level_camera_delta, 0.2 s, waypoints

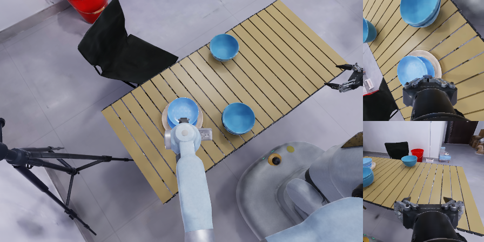R 630 921 490, -64 59 50, 62 2 78, 104. L 5 958 272, -1 92 40, 2 40 -92, 2. Camera 1035, 0 96 29, 100 0 0

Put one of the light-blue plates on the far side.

L515491562501501500498
